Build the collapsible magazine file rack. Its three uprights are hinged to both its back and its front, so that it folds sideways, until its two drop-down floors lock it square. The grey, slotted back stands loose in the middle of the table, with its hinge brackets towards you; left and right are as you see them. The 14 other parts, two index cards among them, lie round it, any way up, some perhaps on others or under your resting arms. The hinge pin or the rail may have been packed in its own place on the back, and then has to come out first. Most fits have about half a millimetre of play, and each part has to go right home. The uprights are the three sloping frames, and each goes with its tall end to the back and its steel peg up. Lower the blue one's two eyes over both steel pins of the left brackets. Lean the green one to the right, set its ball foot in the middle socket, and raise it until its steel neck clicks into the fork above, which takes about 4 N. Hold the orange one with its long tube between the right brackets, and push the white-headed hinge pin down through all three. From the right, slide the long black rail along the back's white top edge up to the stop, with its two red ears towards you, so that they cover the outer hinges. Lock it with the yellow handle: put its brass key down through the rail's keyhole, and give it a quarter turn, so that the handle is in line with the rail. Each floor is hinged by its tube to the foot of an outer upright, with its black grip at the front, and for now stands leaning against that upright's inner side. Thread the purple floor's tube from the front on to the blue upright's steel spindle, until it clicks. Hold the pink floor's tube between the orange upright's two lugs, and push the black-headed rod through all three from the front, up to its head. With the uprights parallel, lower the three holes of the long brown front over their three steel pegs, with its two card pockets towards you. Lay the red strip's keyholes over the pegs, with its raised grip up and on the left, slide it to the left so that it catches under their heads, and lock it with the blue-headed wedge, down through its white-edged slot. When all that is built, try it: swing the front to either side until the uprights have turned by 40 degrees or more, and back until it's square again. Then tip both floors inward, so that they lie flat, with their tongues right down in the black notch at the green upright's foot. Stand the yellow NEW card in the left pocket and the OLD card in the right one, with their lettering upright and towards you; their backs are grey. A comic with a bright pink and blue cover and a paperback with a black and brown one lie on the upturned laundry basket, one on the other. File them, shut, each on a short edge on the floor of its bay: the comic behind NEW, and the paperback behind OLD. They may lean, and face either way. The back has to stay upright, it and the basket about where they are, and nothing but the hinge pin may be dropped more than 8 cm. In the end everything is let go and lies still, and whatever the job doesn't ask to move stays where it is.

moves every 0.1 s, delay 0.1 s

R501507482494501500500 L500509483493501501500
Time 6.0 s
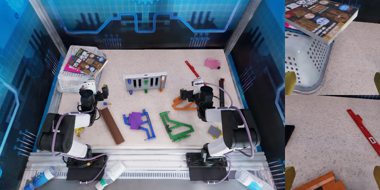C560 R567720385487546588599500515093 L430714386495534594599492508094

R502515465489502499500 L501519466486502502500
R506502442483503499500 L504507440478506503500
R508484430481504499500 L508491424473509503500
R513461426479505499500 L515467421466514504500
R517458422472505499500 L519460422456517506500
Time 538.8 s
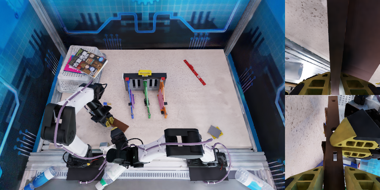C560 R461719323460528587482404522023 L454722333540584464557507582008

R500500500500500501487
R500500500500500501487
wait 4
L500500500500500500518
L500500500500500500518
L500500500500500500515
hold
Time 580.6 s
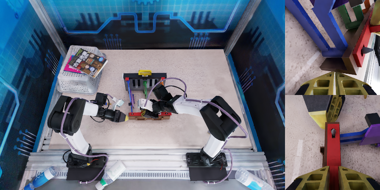C560 R496725349427569501501500600009 L474735344586551497546421460000

R494500502
R495500502
R496500502
R496500502
R496500502
R496500502
R496500502
R497500502
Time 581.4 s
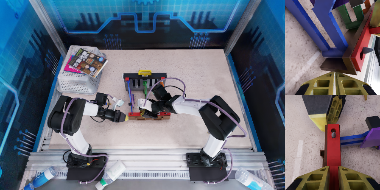C560 R494725349427568500501500600009 L474735344586551497546421460000

R499500502
R499500502
R499500502
R499499500500500499519 L501499501500500499490
R500497498500499502519
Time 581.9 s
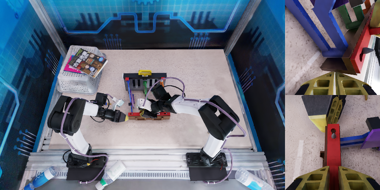C560 R494725349428569500501500600016 L474735345586551497546421459000

R501497500500499501512
R503497502
R503497502 L490495496500501499500
R502496502 L480489493500503499500
R510490499500499501500 L471486493496501500500
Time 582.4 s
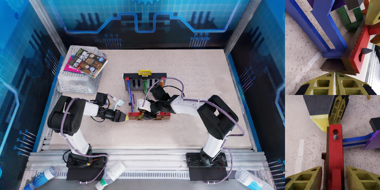C560 R494726349428569499500501600027 L473735344586552497545422457000

R518485497499498500500 L464484496491498501500
R524479496 L462482502477488503500
R527473496499499501500 L461480505463478504500
R528467498499503504500 L462482510453472505540
R527466500499507506500 L462487513447468506540
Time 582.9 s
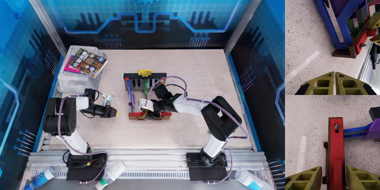C560 R499723349430572499501503600027 L459727351584554502554417483015

R536468496498515508500 L464493513444467506528
R546472491497523510500 L466500509440466506500
R553477485496528512500 L468506505439465505500
R552478487497531514500 L468507503439464506500
R549485490498531515500 L467507503443460508500
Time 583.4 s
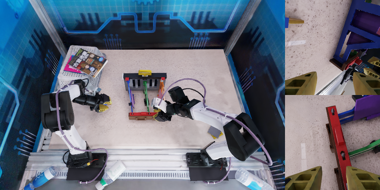C560 R517716343426566514526509596027 L447723363579561505552429549043

R547492490498531514500 L465507504445458510500
R543498491499529513500 L464507505448456513500
R540500492501526512500 L463508508451455515500
R531498498503521510500 L466510507455457515500
R524497501504517508500 L469512505459460514500
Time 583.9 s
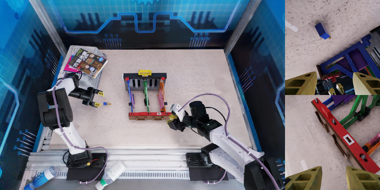C560 R534717336426556538555517581027 L435722373565575510518472594043

R514498503503511505500 L478516501465467511500
R509500503502507503500 L485520498470474509500
R506500503501505501500 L495524492477484505500
R506499503502504501500 L502526491484492503500
R506500504502504501500 L503521492489496502500
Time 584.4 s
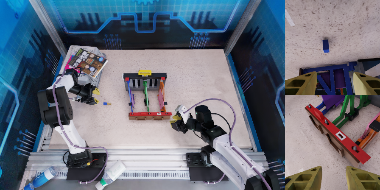C560 R535717336427554542559519579027 L433725376558581509495492600043

R506500503502503501500 L501519491490498502500
R506500503502503501500 L497517489490498502500
R505499503503503501500 L496516488490498501500
R504499502503503501500 L496516488490499501500
R504499502503502501500 L496516488490499501500
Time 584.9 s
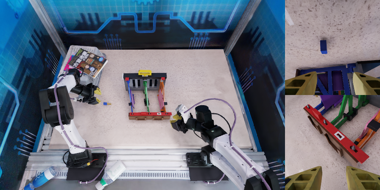C560 R536717336427554542560519578027 L434726376557581509494493600043

R504500502502502501500 L496516488490499501500
R504500502503502500500 L496515488491499501500
R504499502503502501500 L496514488491499502500
R504499502503502501500 L496514488491499501500
R504499502503502501500 L496514488491499501500
R504499502503502501500 L496514487491499501500
R504499502503502501500 L497514487491499501500
R504499502503502500500 L497514487491499501500
R504500502503502500500 L496514488491499501500
R504499502503502501500 L496513488491499501500
R504499502503502501500 L496513488491499501500
R504498502503502501500 L497513488491499501500
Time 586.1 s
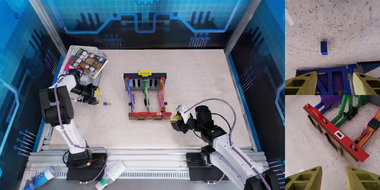C560 R536717336427554542560520578027 L434726376557581509494493600043

R503497503503502501500 L497513488491499501500
R503497503503502501500 L496513488491499501500
R503497503503502501500 L496513488491499502500
R503497503503502501500 L496513488491499502500
R503497503503502501500 L496513488491499501500
R503498503503502501500 L496513488491499501500
R503498503503502500500 L496513488491499501500
R501498502 L495517484488499502500
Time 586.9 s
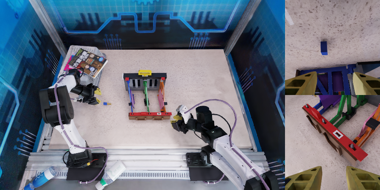C560 R536717336428554543560519577027 L434726376557581509494493600043

R501497502 L494521481485499503500
R501498502 L495519481486499503500
R500498502 L496514483488499502500
L498505488493499501500
L500501492496500499500
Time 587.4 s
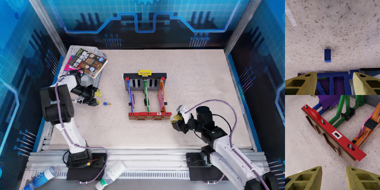C560 R537717336428553544561518577027 L433730375556583506494497600043

L500501492496500499500
L500501492495500500500
L501501492495500500500
L500501492495500500500
L499501492495499500500
L499501492496499500500
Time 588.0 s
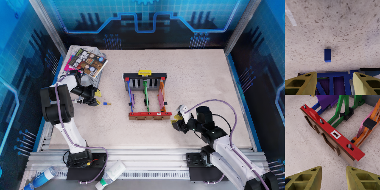C560 R537717336429554545562518576027 L433730375556583506494497600043

L499501492496499500500
L499501492495499500500
L499501492496500500500
L499501492496500500500
L499501492496500500500
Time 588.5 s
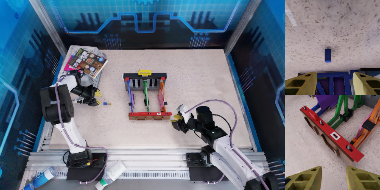C560 R537717337428553546562517577027 L433730375556583506494497600043

L499501492496500500500
L499501492496500500500
L500501492496500500500
L500501493496500500500
L500501494496500500500
L500501495497500500500
L500501495
L500501496
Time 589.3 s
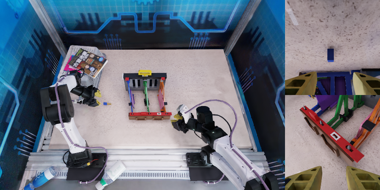C560 R537717337428553546562517577027 L433730374556582504494499600043

L500501496
L500501496
L500501496
L500501496
L500501496
L499501497
L499501498
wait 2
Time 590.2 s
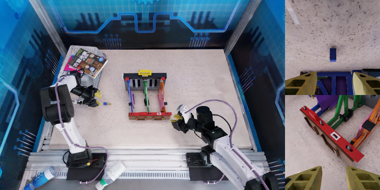C560 R537717337428553546562517577027 L433730373557582503494500600043

hold
R506503504492510498500 L504508499
R511506508484521496500 L508515498
R513503511477533494522 L510520499499501500500
R514496514473540493522 L511521503
R512491516472545493512 L510521507
R513494516471548492500 L510521507
